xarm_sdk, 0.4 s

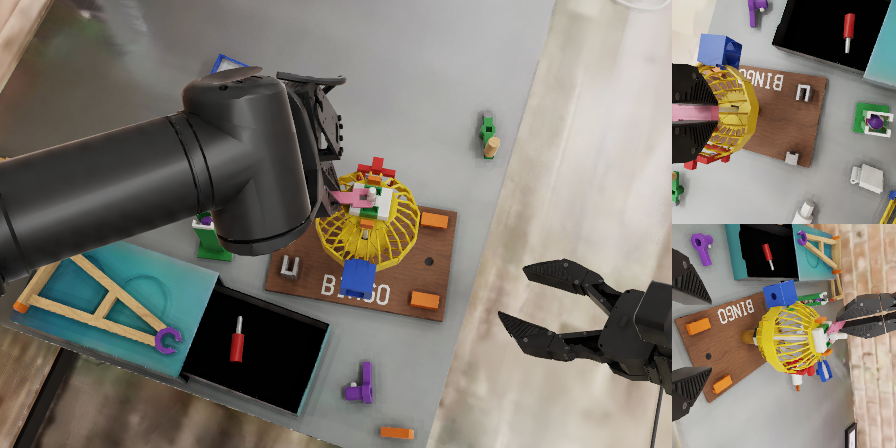R 352 -181 180, 44 69 -57, 84 -54 0, 61. L 467 49 227, 2 -26 -97, 100 -1 2, 14. Camera 154 42 1013, 33 0 -94, -1 -100 0
right.set_servo_cartesian([352.3, -180.8, 180.1, -179.5, -55.1, 56.9])
right.set_gripper_position(477)
left.set_servo_cartesian([467.5, 49.2, 227.2, 178.6, 14.8, 89.3])
left.set_gripper_position(108)

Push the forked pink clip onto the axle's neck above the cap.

right.set_servo_cartesian([352.3, -181.0, 179.9, -179.4, -55.1, 56.8])
right.set_gripper_position(481)
left.set_servo_cartesian([465.8, 39.7, 226.2, 178.7, 15.3, 88.8])
left.set_gripper_position(0)
